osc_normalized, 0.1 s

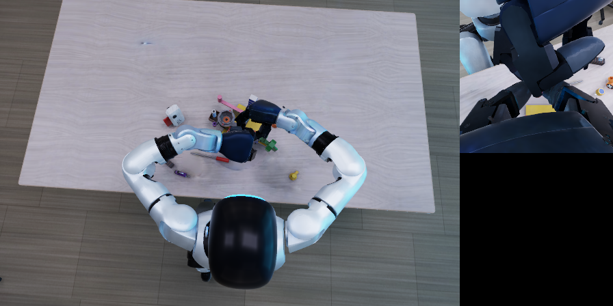R 267 -15 206, -61 39 -69, 47 88 9, 9, tips -15 83 124, -14 99 124, -51 51 53. L 250 0 193, 47 -16 -87, -45 -89 -9, 23, tips 2 67 126, 3 97 131, 43 43 56. Camera 31 27 996, 23 1 -97, 3 -100 0

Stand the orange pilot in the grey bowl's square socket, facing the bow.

[0.000, 0.001, 0.002, 0.003, -0.004, 0.003, 1.00, 0.000, 0.000, 0.000, 0.000, 0.000, 0.000, 0.000, 0.000, 0.000, -0.023, -0.002, 0.023, -0.016, 0.000, -0.014, 0.37, 0.000, 0.000, 0.000, 0.000, 0.000, 0.000, 0.000, 0.000, 0.000]
